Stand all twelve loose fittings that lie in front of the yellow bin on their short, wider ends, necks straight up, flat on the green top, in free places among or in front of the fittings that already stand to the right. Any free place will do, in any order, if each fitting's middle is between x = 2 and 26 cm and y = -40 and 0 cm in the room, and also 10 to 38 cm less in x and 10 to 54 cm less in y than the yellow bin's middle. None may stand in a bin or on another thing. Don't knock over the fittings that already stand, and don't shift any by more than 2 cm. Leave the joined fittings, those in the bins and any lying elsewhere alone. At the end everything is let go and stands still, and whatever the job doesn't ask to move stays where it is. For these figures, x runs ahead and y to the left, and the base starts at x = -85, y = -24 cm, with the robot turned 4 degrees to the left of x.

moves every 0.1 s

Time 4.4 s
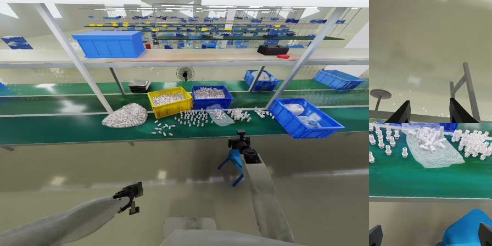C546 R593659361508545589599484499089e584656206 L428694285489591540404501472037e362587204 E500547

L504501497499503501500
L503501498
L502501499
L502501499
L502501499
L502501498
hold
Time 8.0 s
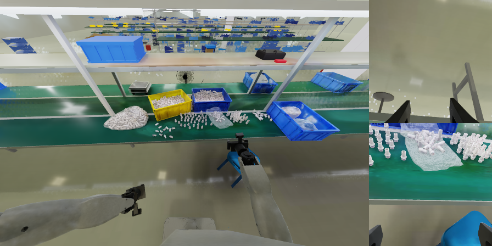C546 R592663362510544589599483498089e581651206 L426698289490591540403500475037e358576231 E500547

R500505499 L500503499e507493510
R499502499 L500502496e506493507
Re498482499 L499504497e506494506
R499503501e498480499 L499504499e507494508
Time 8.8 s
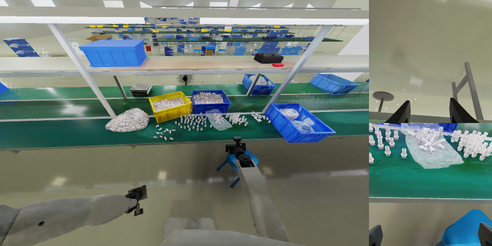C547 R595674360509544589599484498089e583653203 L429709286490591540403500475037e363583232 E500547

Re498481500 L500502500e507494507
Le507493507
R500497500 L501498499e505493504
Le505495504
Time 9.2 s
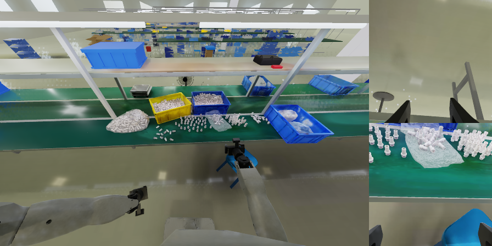C546 R595677363510545589599484497089e582651206 L429711289490591540403500475037e365583237 E500547

Re498486500 L499502501e505496505
Re498484500 Le506495506
Le506494505
R499497500 L501498500e504494504
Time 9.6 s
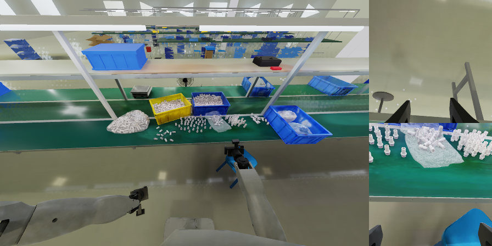C547 R594684361511545589599484496089e580654204 L427718290490591540403500476037e364589239 E500547

Le504496503
Re499488501 Le505496504
Re498486501 Le506496505
Le505495504
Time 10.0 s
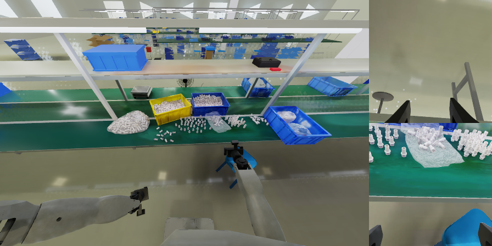C547 R595686363510545589599484497089e582654206 L429720290490591540403500475037e367590239 E500547

L501498500e504495503
Re499488501 Le505496504
Re499486501 Le505495504
Le505495504
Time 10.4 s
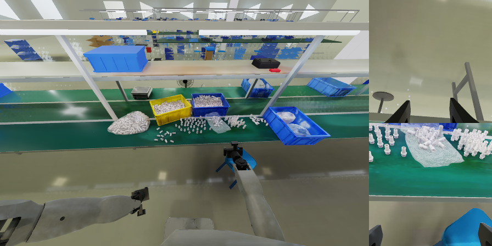C545 R598684364510545589599484497089e583650208 L431718292490591540403500476037e369588242 E500547

R500498501 Le504496503
hold
Re499492501
Re499492501
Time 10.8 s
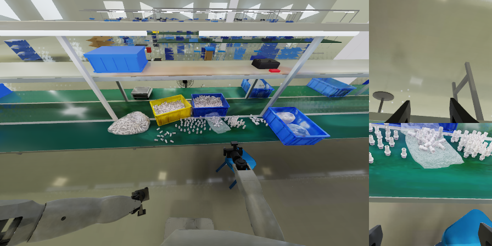C547 R594690365510544589599484497089e581654209 L428724292490591540403500475037e367593242 E500547

hold
R500498500
hold
B505501498
B510501496
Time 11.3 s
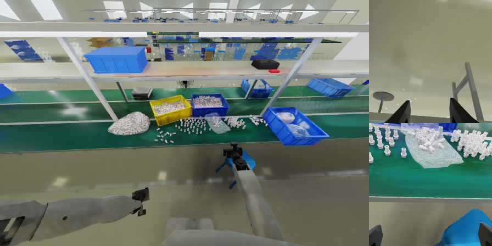C547 R595691365510544589599484497089e580654209 L429725292490591540403500475037e368593243 E500547

B515502495
B518503494
B519504494
B520504493
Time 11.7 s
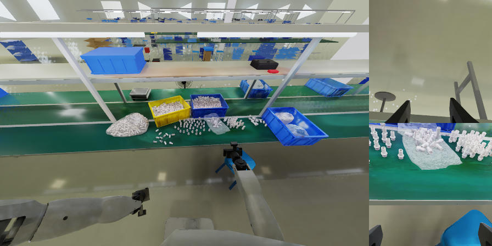C546 R593693362511544589599484496089e577657206 L426728291491591540403500477037e365596243 E500547

B520504493
B520504494
B519504494
B519504494
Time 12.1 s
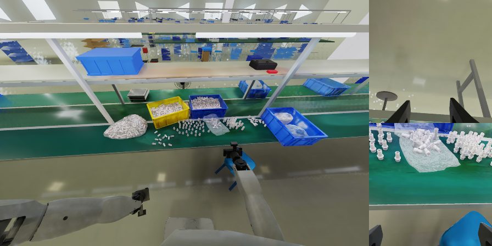C546 R596688363510544589599484498089e582652207 L430723289490591540403500475037e369591240 E500547

B519504494
B519504494
B520504494
B520504494
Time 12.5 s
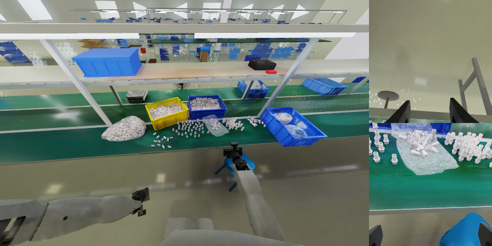C547 R593690360510544589599484497089e578653204 L426724288490591540403500476037e365593239 E500547

B520504493
B519504493
B519504494
B519504494
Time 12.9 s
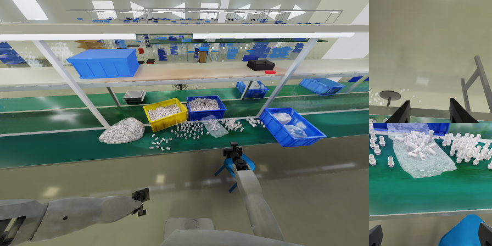C547 R597689366510544589599484497089e583653210 L431724293490591540403500475037e370592244 E500547

B519504494
B520504494
B520504494
B520504494
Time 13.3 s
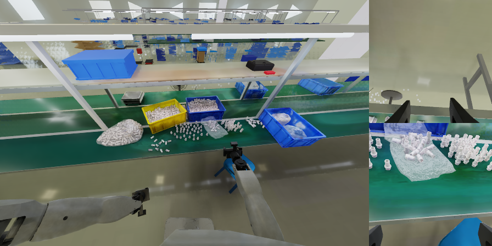C546 R592691365510544589599484497089e578655209 L426726292490591540403500475037e365594243 E500547

B520504494
B519504493
B519504493
B519504493
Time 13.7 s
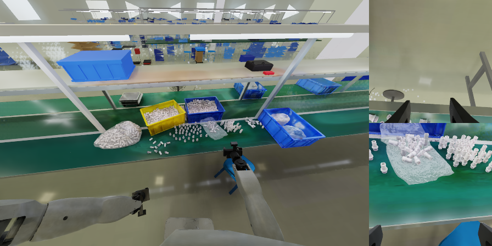C546 R595687362510544589599484497089e582651206 L430722289490591540403500475037e369590239 E500547

B519504494
B519504494
B520504494
B520504494
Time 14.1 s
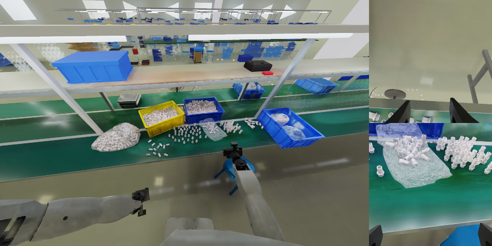C547 R598690363509544589599484498089e585654206 L432725289490591540403500475037e372593239 E500547

B520504494
B520504494
B519504494
B519504494
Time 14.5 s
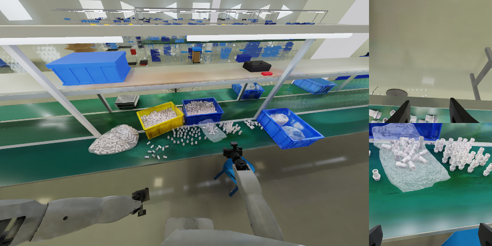C546 R590688362510544589599484497089e575652206 L424723290490591540403500476037e363591241 E500547

B519504493
B519504493
B519504494
B520504494
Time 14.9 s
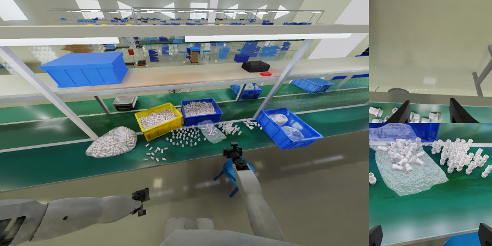C546 R596691362510544589599484497089e581654206 L430725289490591540403500476037e369593240 E500547

B520504494
B520504494
B520504494
B519504493
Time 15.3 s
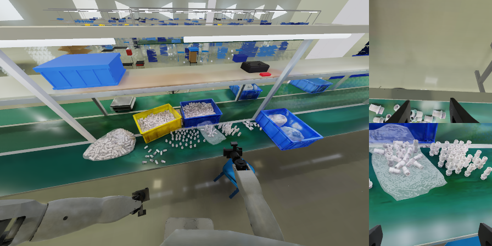C546 R596688359510544589599484497089e583651203 L431722286490591540403500475037e370591236 E500547

B519504493
B519504494
B519504494
B519504494
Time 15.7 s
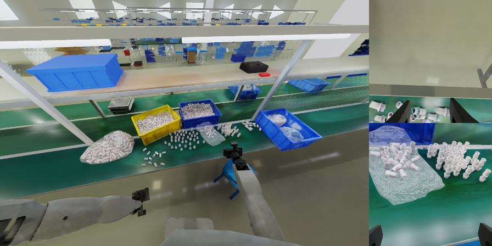C547 R596688362510544589599484497089e582651206 L430723289490591540403500475037e369591240 E500547

B519504494
B519504494
B519504494
B520504493
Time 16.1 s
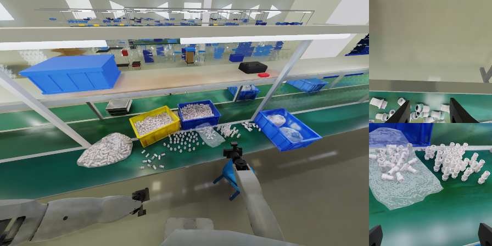C546 R597687362510544589599484497089e582651206 L431722289490591540403500476037e370590241 E500547

B520504493
B520504493
B519504494
B519504494
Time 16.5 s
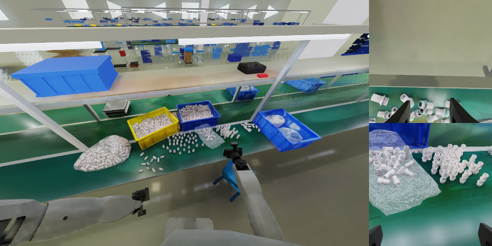C546 R597690365509544589599484498089e584653209 L432724291490591540403500475037e371593241 E500547

B519504494
B519504494
B520504494
B520504494
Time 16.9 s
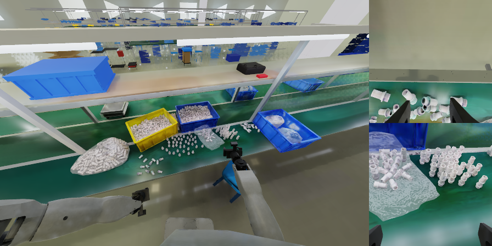C546 R592690364510544589599484497089e578654208 L426725291490591540403500475037e365593242 E500547

B520504494
B519503494
B519503494
B519503494
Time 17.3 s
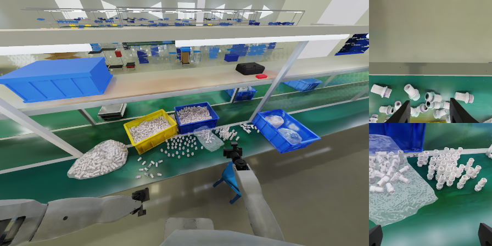C546 R596689365509544589599484498089e582652208 L430723291490591540403500475037e369591241 E500547

B519503493
B520503493
B520503494
B520503494
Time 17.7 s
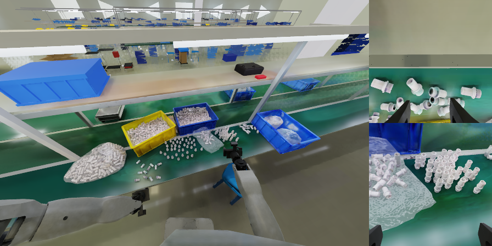C546 R591691365510544589599484498089e578654209 L426726291490591540403500475037e365594242 E500547

B520502494
B520502494
B519502494
B519502494
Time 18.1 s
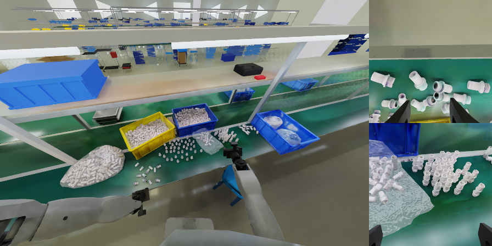C546 R594691363509544589599484498089e581654207 L429725289490591540403500475037e368593239 E500547

B519502493
B520502494
B520502494
B520503494
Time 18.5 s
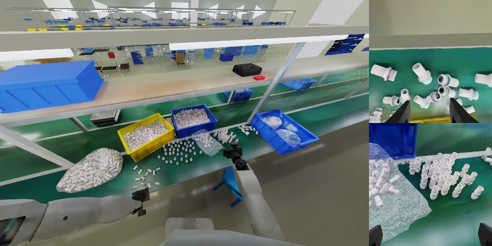C546 R596689365509544589599484498089e583653209 L431724291490591540403500475037e370592242 E500547

B520503494
B520503493
B520502493
B520502493
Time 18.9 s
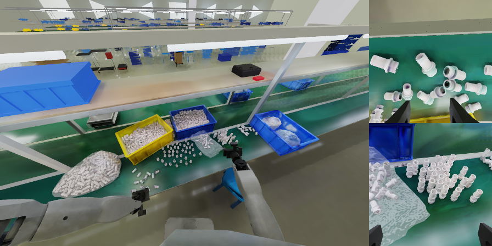C547 R593691356510544589599484497089e579655200 L427726284490591540403500476037e366594235 E500547

B520502494
B520502494
B519502494
B519502494
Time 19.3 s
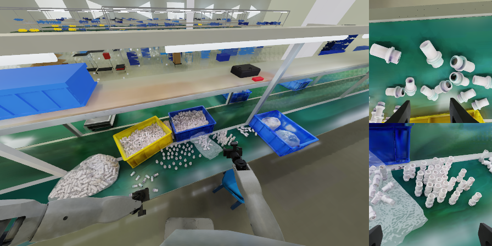C546 R594691365510544589599484497089e580654208 L428725291490591540403500475037e367593242 E500547

B519502494
B520503494
B520503494
B520503493
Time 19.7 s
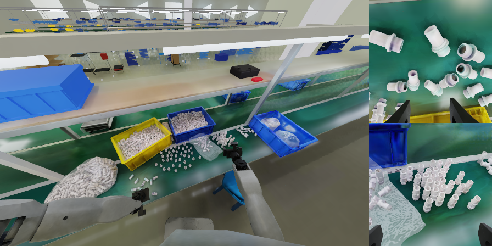C547 R593689362510544589599484497089e579653206 L427724289490591540403500476037e366592240 E500547

B520502493
B520502494
B520502494
B520502494
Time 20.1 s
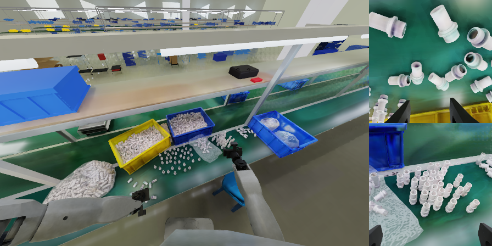C546 R596689363510544589599484497089e582653207 L430724290490591540403500475037e369592241 E500547

B520503494
B520503493
B519503493
B519502494
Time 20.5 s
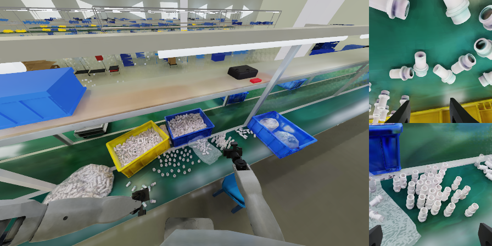C546 R595688363510544589599484497089e580651207 L429722291490591540403500476037e368590242 E500547

B519502494
B520502494
B520502494
B515502496
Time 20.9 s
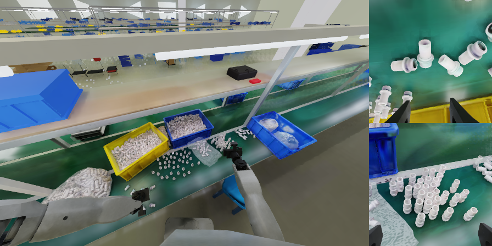C546 R595688366509544589599484498089e583651209 L430722291490591540403500475037e370591241 E500547

B510501497
B505500499
hold
hold
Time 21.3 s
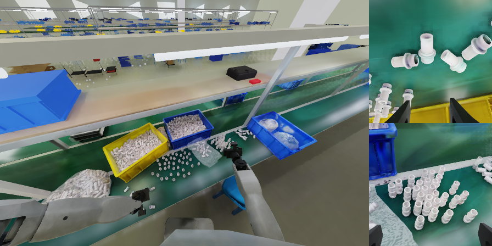C546 R595688365509544589599484498089e583651209 L430723291490591540403500475037e370591241 E500547

hold
L501502499
L502505498
L503507497
L505508496e503512487
L504507496e503513483
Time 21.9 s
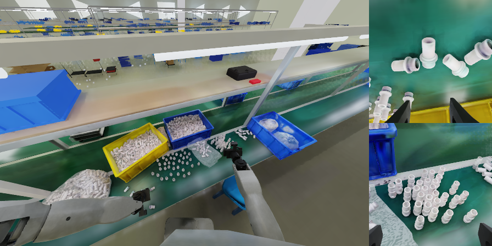C546 R595688365509544589599484498089e583651209 L431724292490591541403501474037e371593240 E500547

L502509493e503513482
L500513486
L500513484497500501500
L502508492
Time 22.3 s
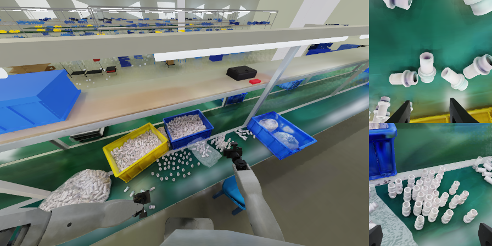C546 R595688365509544589599484498089e583651209 L431729288490591539403500474037e372597236 E500547

L503505499e504510486
L502504502e503511483
L501507495e504511483
L500514483497500501500
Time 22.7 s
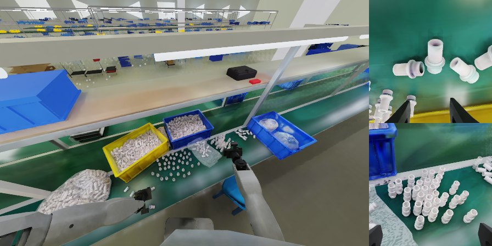C546 R595688365509544589599484498089e583651209 L432729292490590542404501474037e373600233 E500547

L500513484
L501509496
L502506503
L501506503e504507495
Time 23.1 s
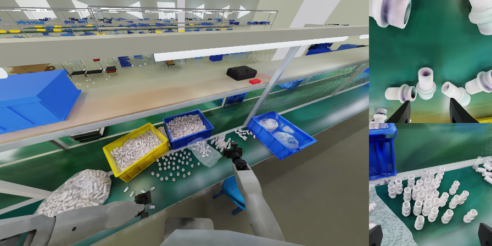C546 R595688365509544589599484498089e583651209 L431734289489591540404499473037e374603231 E500547

L502506500e504507493
L502505495
L502505491
L502501495
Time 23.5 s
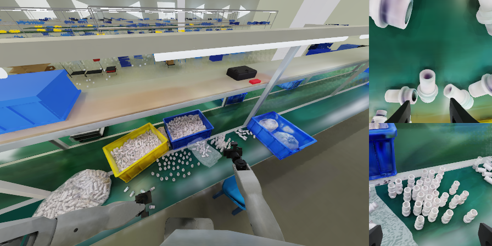C546 R595688365509544589599484498089e583651209 L431735289489591540404500474037e375604230 E500547

hold
hold
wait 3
L502503501
L502507501
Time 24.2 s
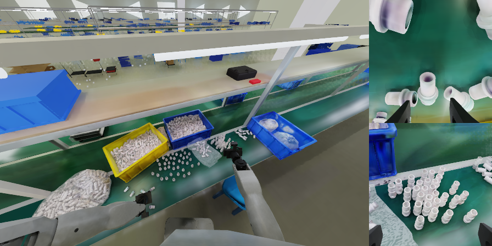C546 R595688365509544589599484498089e583651209 L431736289489591540404499474037e375605230 E500547

L503510501
L502509500
L500508499
L499507498
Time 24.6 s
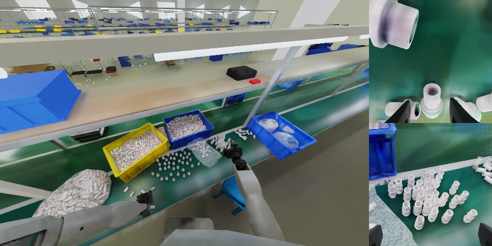C546 R595688365509544589599484498089e583651209 L432740289489591540403500474037e377607231 E500547

L499507499
L500507498
L501504499
L501501498
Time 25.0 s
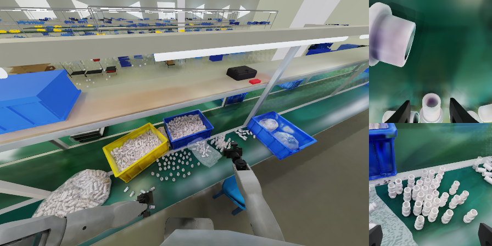C546 R595688365509544589599484498089e583651209 L432742289489591540403500474037e378609231 E500547

hold
hold
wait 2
L499500499500500500464
L499499500500500500464
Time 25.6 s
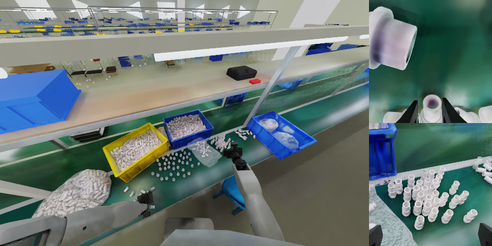C546 R595688365509544589599484498089e583651209 L432742289489591539403500474019e378609231 E500547

L499499500500500500478
L500498500500500500486
L500491500500500500486
L500484500500500500486
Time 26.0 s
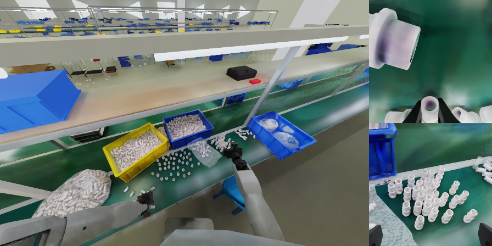C546 R595688365509544589599484498089e583651209 L433741289490591539403500474015e378608231 E500547

L507477501500494494490
L509474502499489488490
L518475505500487485490
L523480503499488485490
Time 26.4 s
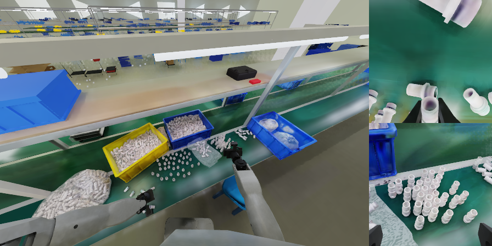C546 R595688365509544589599484498089e583651209 L438732291499592538410515460015e375604229 E500547

L528486501499488485490
L532488500499488485490
L533490501498488485490
L535491502498488484490
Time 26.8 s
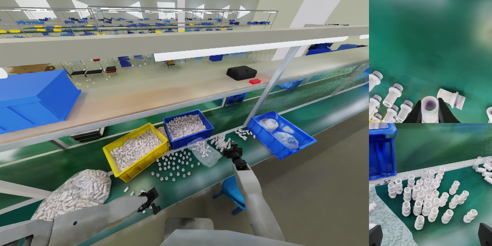C546 R595688365509544589599484498089e583651209 L450728291512592537423532445015e375605227 E500547

L535490506500488484490
L535491505499488485490
L535493502498488485490
L536493504499488484490
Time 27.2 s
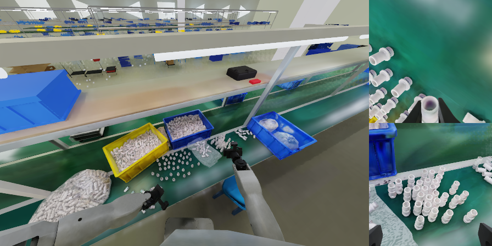C546 R595688365509544589599484498089e583651209 L463725295525588540443547432015e378609226 E500547

L536493506499488484490
L535494505498488484490
L535495506498488484490
L534496507499488485490
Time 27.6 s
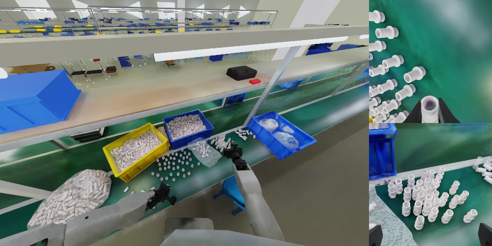C546 R595688365509544589599484498089e583651209 L475723298536582544465555425015e382614224 E500547

L533496507499488485490
L535496507498488484490
L534496508498487484490
L534496509498488485490
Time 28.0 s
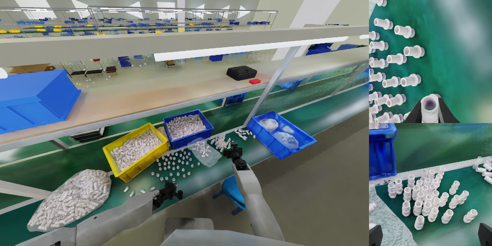C546 R595688365509544589599484498089e583651209 L488721303545573551495559420015e389623221 E500547

L535496509498488484490
L535497510499488484490
L533497512499488484490
L534498511498488484490
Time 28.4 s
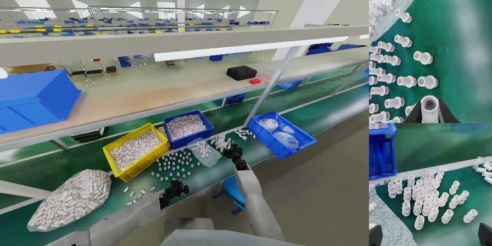C546 R595688365509544589599484498089e583651209 L500720309550564559522556420015e399631218 E500547

L533497514498487484490
L533497515499487484490
L533498515499488484490
L532499516498488484490e535518498
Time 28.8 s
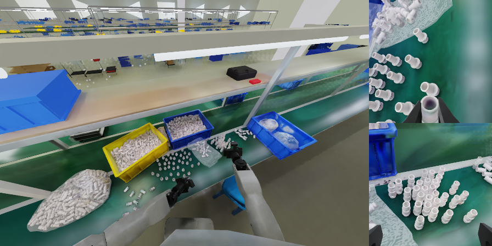C546 R595688365509544589599484498089e583651209 L511719315551553567547547426015e411639215 E500547

L531500518498488484490
L530499521499488484490
L527500523500487484490
L526503520499487484490
